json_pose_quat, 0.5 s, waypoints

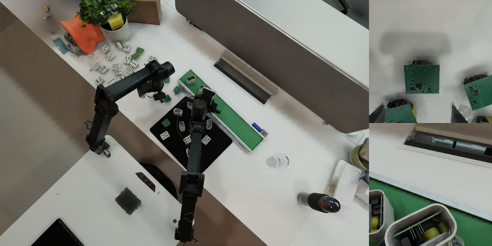R 570 46 88, 82 25 -51, 31 -95 3, 46. L 417 270 64, -9 5 -99, 49 87 0, 54. Camera 208 -118 1071, 18 16 -97, 68 -74 0
{"right": {"position": [0.570, 0.046, 0.088], "rotation": [0.065, -0.858, -0.142, -0.488], "gripper": 0.046}, "left": {"position": [0.417, 0.270, 0.064], "rotation": [0.050, -0.255, -0.965, -0.015], "gripper": 0.054}}

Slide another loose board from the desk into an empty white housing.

{"right": {"position": [0.579, 0.041, 0.074], "rotation": [0.049, -0.860, -0.109, -0.497], "gripper": 0.036}, "left": {"rotation": [0.048, -0.255, -0.966, -0.015]}}
